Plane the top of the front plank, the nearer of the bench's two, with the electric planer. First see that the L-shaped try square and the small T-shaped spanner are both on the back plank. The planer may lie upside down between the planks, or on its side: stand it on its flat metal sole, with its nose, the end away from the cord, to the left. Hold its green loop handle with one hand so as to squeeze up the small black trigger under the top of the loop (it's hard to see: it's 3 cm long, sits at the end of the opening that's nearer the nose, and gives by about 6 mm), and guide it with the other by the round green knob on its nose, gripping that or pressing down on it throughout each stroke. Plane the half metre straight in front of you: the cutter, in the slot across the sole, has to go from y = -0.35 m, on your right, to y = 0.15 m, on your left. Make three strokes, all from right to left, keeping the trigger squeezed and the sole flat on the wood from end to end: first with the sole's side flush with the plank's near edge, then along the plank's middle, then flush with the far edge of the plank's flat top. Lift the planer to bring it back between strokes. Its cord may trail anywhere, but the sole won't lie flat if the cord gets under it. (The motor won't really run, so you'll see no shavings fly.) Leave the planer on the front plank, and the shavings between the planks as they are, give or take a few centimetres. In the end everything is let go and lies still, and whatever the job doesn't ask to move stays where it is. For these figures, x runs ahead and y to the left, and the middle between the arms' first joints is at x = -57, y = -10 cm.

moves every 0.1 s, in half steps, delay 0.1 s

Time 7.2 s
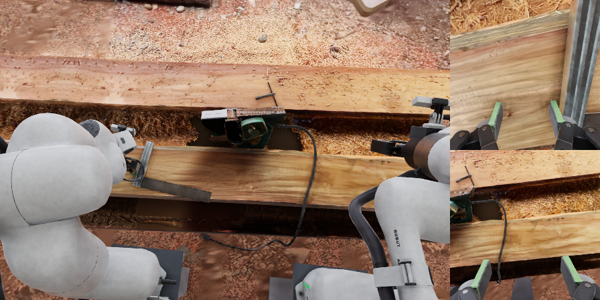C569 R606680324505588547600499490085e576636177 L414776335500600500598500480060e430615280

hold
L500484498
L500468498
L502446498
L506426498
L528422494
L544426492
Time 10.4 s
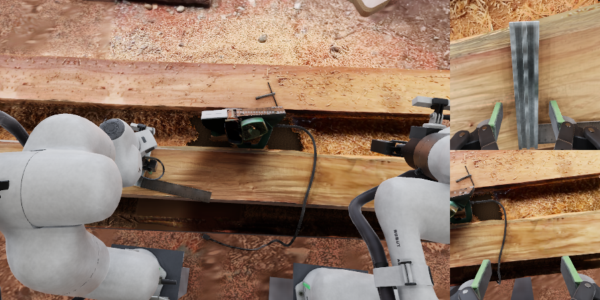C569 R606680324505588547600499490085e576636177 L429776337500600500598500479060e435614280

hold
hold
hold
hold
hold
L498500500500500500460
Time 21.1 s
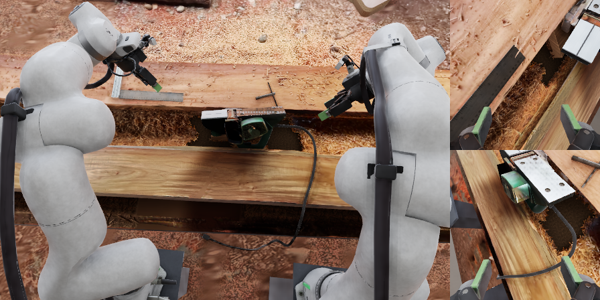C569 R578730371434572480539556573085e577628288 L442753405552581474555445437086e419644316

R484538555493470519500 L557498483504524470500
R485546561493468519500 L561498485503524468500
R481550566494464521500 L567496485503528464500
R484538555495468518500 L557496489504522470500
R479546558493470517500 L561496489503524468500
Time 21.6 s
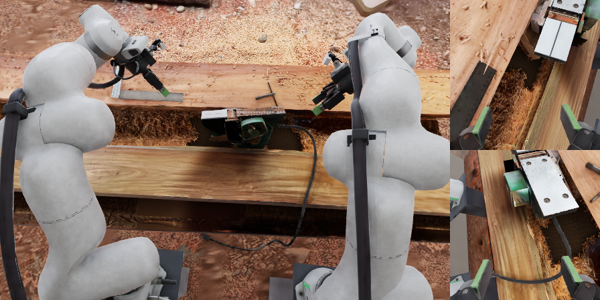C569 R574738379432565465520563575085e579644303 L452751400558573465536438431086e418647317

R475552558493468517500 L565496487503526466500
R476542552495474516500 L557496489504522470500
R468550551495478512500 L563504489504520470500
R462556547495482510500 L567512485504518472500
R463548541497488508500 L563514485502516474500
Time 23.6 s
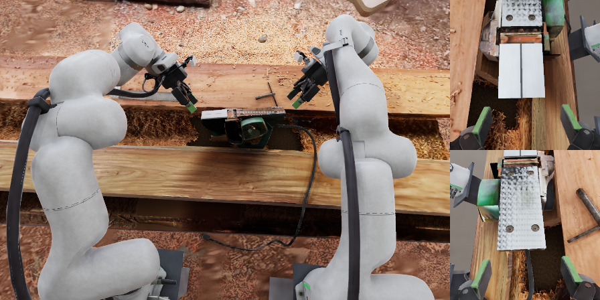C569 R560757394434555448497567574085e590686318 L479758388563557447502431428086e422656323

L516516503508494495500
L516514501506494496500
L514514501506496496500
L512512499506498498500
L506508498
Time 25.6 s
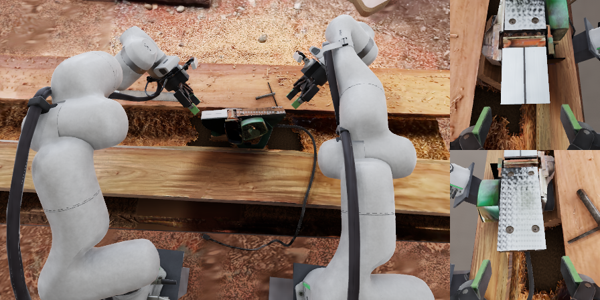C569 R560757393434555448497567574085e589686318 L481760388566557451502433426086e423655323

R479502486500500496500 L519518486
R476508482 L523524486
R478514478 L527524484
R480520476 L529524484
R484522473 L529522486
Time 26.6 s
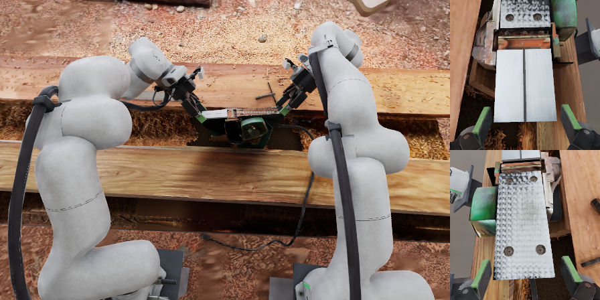C569 R551762388434554447498569572085e581678317 L487766383566557450503432426086e425655323

R501512484506498498500 L520508494
R501512484506498498500 L522508494
R501512484506496498500 L520508494
R503508488508496497500 L516506497
R505506492508496497500 L512502499
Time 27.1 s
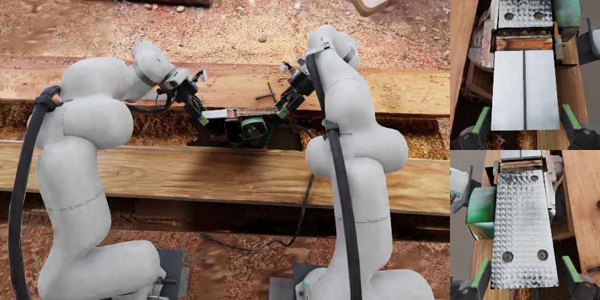C569 R548763386434553447498569572085e579676316 L489768381566557450503432426086e425655323

R507504493508496497500 L510500503
R511502493506498498500 L510498503
R512502495506498498500 L510498503
R512504495506496496500 L510498503
R510502495506496498500 L508498503
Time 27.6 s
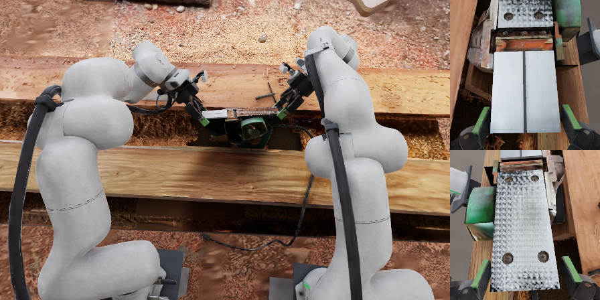C569 R549764386434554448498568573085e578674316 L490768381566557451502433426086e425655323

R506500496 L504500502
hold
hold
hold
hold
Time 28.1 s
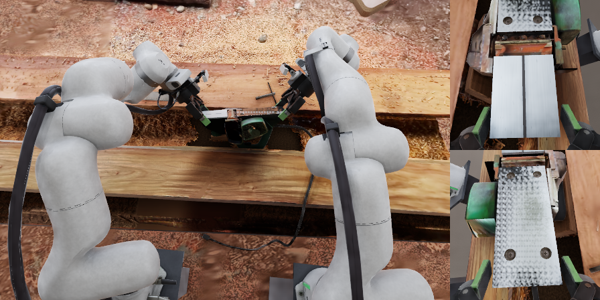C569 R549764385435556448498567574085e577673316 L491768381566556451502433426086e425655323

hold
hold
hold
hold
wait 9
R500502502500500500460 L498500502500502500460
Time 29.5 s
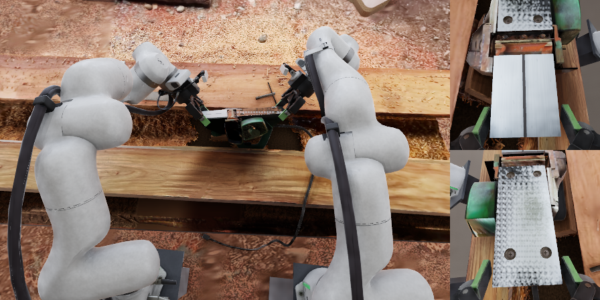C569 R550764385435556448498567574085e577672316 L491768381567556451502433426086e425655323

R500502502500500500460 L498500502500502500460
R498496502500500500460 L500498502500502500460
R496490500498500500460 L502494498500502498460
R496482500498500502460 L502488498498502498460
R494472498496500502460 L504480498498502498460
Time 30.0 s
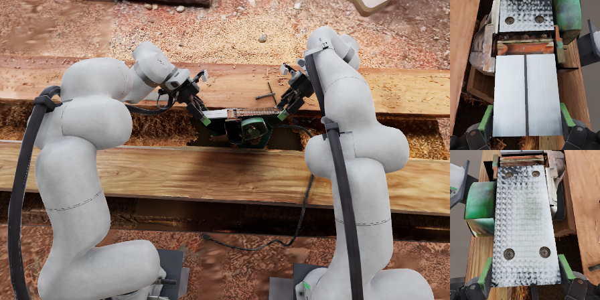C569 R550764386435556448498567575076e577672316 L490768382567556451502433426077e425655323

R492456499 L506470498
R490442499496500504490 L508460497498502496490
R488430499494500506490 L510452497496502494490
R486416497494502506490 L510442497496502494490
R486410499494502506490 L510434499496502494490
R486402499494502506490 L510426499496502494490
R486390501493502509490 L510414499496502494490
R484378501493502509490 L510400501496500494490
R484362503493502509490 L508382503496500494490
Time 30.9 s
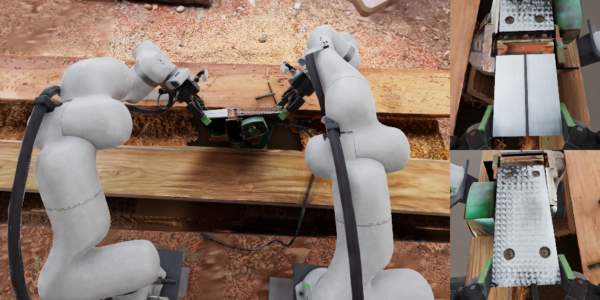C569 R550762386436557449499566575076e578671315 L491767382567556452502434425077e425654323

R484348501493502509490 L508368503494500494490
R484338495491502509490 L508356497492500497490
R485358489489502511490 L509374491490500497490
R485358485489500511490 L509374487490500497490
R482366477485500511490 L506380477486500497490
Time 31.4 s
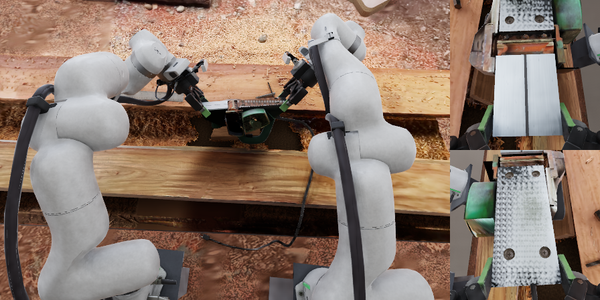C569 R550752389436559450499564576076e578667314 L491757386567557453501435424077e425651321

R480366470481500510490 L504382470482500495490
R474376454473502510490 L498390452474500496490
R471386440467502511490 L493398440468502497490
R468400426459502513490 L488408427462502497490
R465412415455504514490 L485418417458502499490
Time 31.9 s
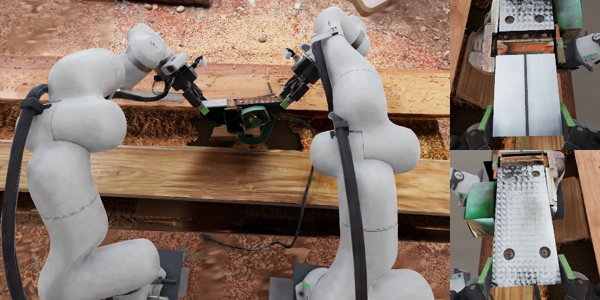C569 R549744386436554446499571571076e579665314 L489749382566553447501429429077e424648319

R462418407453504514490 L483424409454504500490
R462420405451504514490 L481426407454504500490
R462420405451504514490 L479428407454504500490
R462418407451504512490 L479428411454504498490
R463418409451504512490 L479430413452506498490
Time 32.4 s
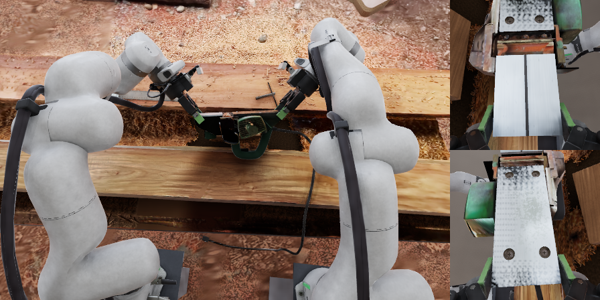C569 R545746373434539436498584553076e578665314 L485748369565542436502415447077e422648319

R463418411449504512490 L479430417452506498490
R463420413449504512490 L478434420452506496490
R463420417449504512490 L478436422452506496490
R463420419449504512490 L478436426450506496490
R466420422447506512490 L476434428450506498490
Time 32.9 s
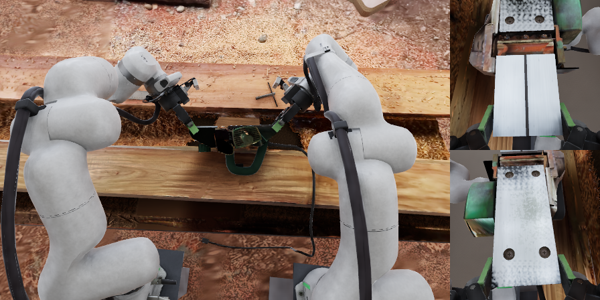C569 R541748360433523430497594533076e577665314 L481748357563527427503406467077e420651320

R466424428449506514490 L476436432452506498490
R467426434451506514490 L479440437454506498490
R472432448457504515490 L482448449460504497490
R475438460463504515490 L485454459464504497490
R480446476469504515490 L490462471472502496490
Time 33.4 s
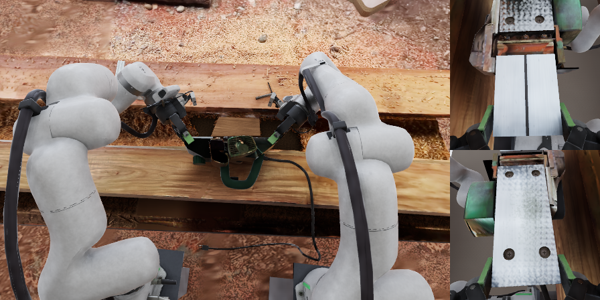C569 R537752348431507428497599513076e576667314 L477751347561512421503401487077e418656323

R483450487475504514490 L494466480476502498490
R486448495479504514490 L497466488480502498490
R488448501481504514490 L498466494484502497490
R489444507483504513490 L500464500486502497490
R489444509485504513490 L500462502488502497490
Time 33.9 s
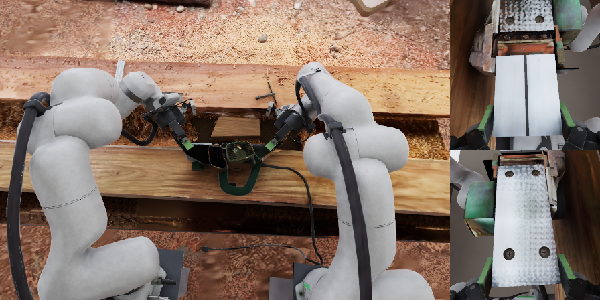C569 R536757345431504428497600508076e576670315 L476756344560508421504400492077e417660324

R489444511487502513490 L500462502488502497490
R489446511487502513490 L498466500490502495490
R489458511489502511490 L498474502490502497490
R489468511491502509490 L498482502492500497490
R489482511493502507490 L496492502494500498490
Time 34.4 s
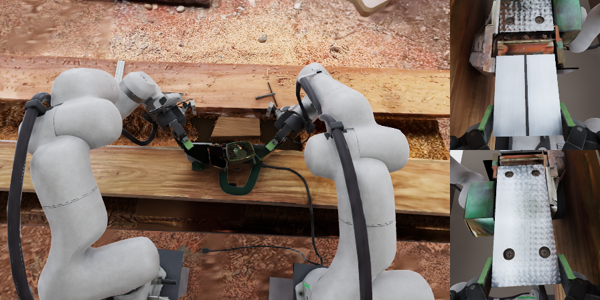C569 R536757345430502428496600507076e577671315 L476756345560508421504400493077e417661325

R489494511494502506490 L496500502
R489496511494502504490 L496502502
R489502511496502504490 L494508502498500498490
R489508511 L494512502
R489514511498502500490 L494516502
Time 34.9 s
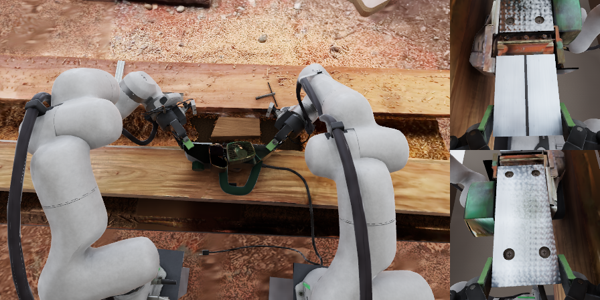C569 R537758345430501428495600506076e578672316 L477756345560508421505400494077e417661325

R489520511 L492522503
R489518511 L492522503
R489524511 L492526503502500498490
R489530511502502498490 L492530503
R489534511 L492532503
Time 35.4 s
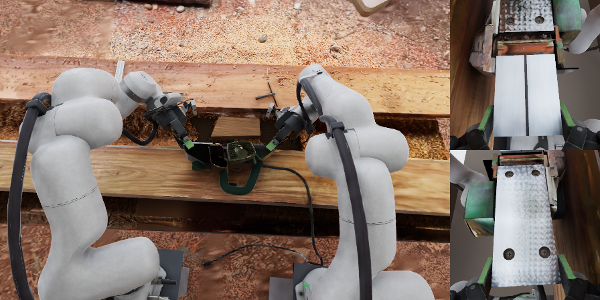C569 R537758345430500428495600505076e578673316 L477756345560508420506400495077e417661325

R489532511 L492532503
R489532511 L492532503
R489532511 L492532503
R489532511 L492532503
R489532511 L492532503
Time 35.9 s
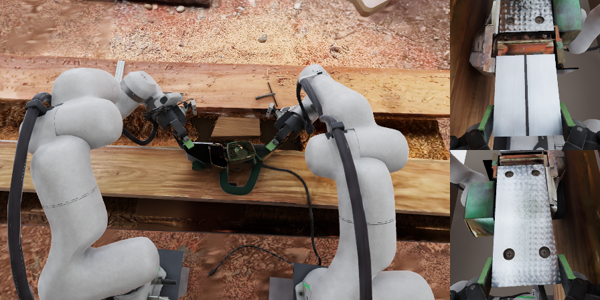C569 R537758345430500428495600505076e578673316 L477756345560508420506400495077e418661325

R489532511 L492532503
R489532511 L492532503
R489532511 L492532503
R493522507502502498514 L494522502502500498514
R496512504502502498509 L496514500502500500509
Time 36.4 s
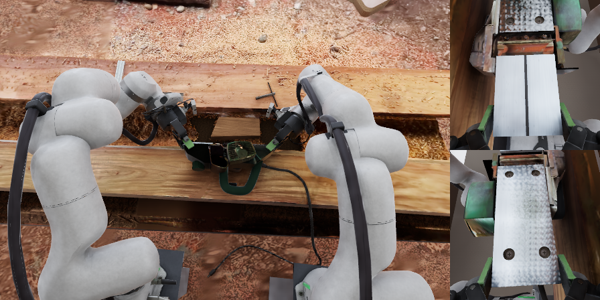C569 R537758345430500428495600505076e578673316 L477756345560508420506400495077e417662325

R498506502500500500509 L498506500500500500509
R500496498500500500505 L500500500500500500505
R500498496
R500498496 L500494500
R500498496 L500494500
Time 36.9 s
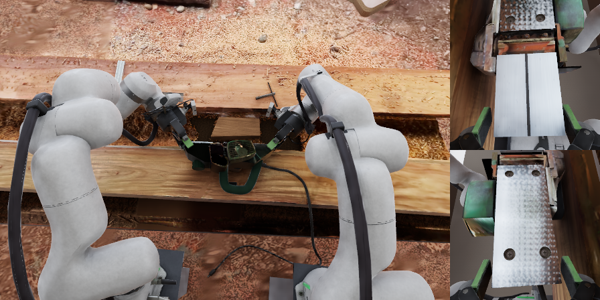C569 R537758345430501428495600506085e578673316 L477757345560507421506400495086e417662325

R500498496 L500494500
R500498498 L500494500
L500494500
L500494500
L500494500
L500494500
L500494500
L500494500
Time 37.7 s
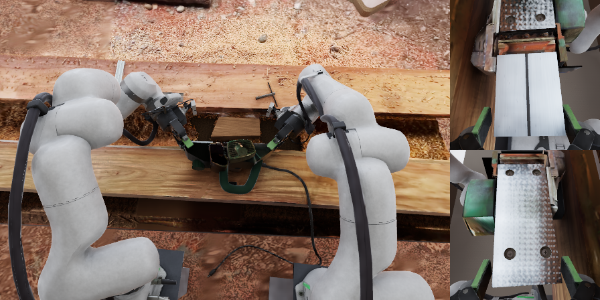C569 R537758345430501428495600506085e579673316 L477757345560508420506400495086e418662325

L500494500
L500494498
L500496496
L500498496
hold
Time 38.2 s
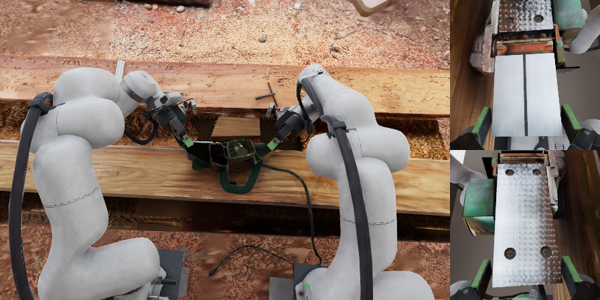C569 R537758345430501428495600506085e579673316 L477756345560508420506400494086e418661325

hold
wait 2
R510500503 L493500507
R525500506 L485500517
R543500511 L472498532
R559500513 L464498547
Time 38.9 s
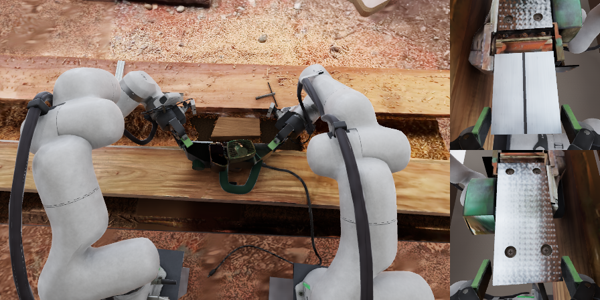C569 R538758345430501429495600506085e579672316 L476756345560508420506400495086e418661325

R566488517506496500500 L458494554496496504500
R566476517512494497500 L456490554493494507500
R553450516524490494500 L456476546483488515500
R543426511533486491500 L459462539476482522500
R528410504545484488500 L462454531472474528500
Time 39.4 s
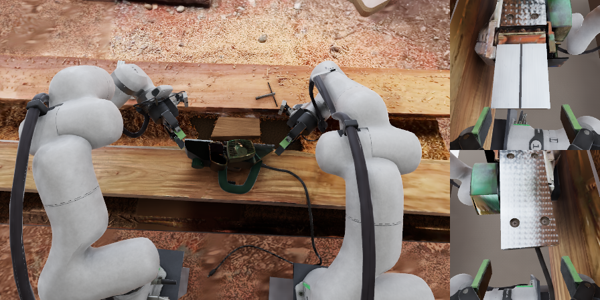C569 R549755347431508428500599512085e583666314 L469752353563508423511401499086e417661324

R518402495551482484500 L466448521470472532500
R504410478555482484500 L470448506469470535500
R495422462555482484500 L475452494467468537500
R482442445555484484500 L483464483465468539500
R474458432553484484500 L490478477465468541500
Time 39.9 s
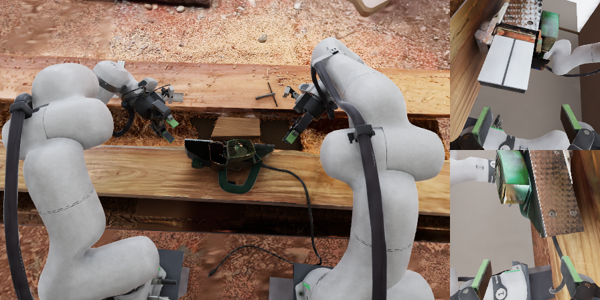C569 R551740347443539428509590542085e578643301 L463743356574508434528406520086e414654320

R470466422553484486500 L496492474467466541500
R469470418553484486500 L500498472467466541500
R470468420555486486500 L500502472467466543500
R472466422555486488500 L498502472467466543500
R472462424555486488500 L498502472469466543500
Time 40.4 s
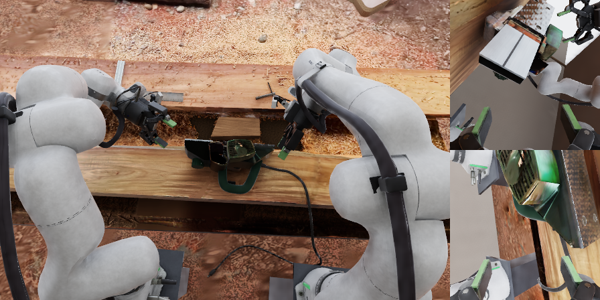C569 R544737335455565438514573566085e574623280 L461741352583512445540418542086e414644314

R472460428555486488500 L498500472469466543500
R465466435555488486500 L498502472467466543500
R457472441555488484500 L500502470467468545500
R444490450555490484500 L500502470467468545500
R435504459553490484500 L500502472467468545500
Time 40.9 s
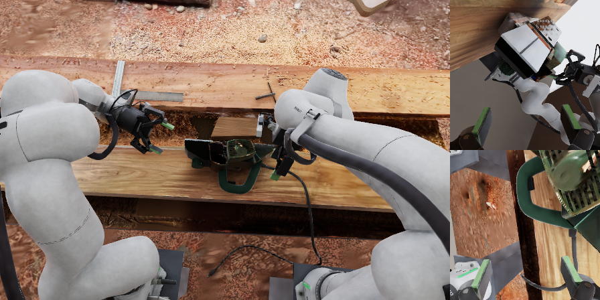C569 R537735322471588462511542590085e581611251 L459740348589523460545440566086e417632304

R430520472551490486500 L500502474467468543500
R426528480547490486500 L498504474469468541500
R441522493535494489500 L500504480477476534500
R444520498533494489500 L498506480476476532500
R446516506529496492500 L499506484476478532500
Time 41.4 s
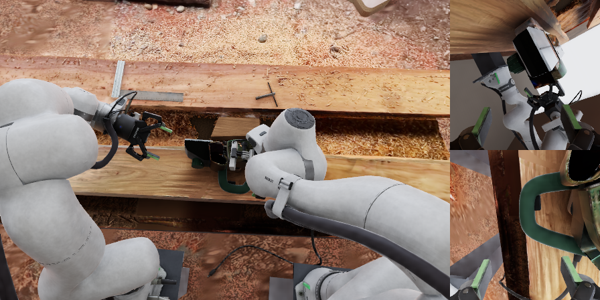C569 R525741315482597485506516598085e583609239 L458739344589533469543459581086e420623295

R446514506527496492500 L497508486478478530500
R458506507520498496500 L499508490484484525500
R461506509516500497500 L497508490484484525500
R465506513514500497500 L497508490482482526500
R463506515514500497500 L497508492482482526500
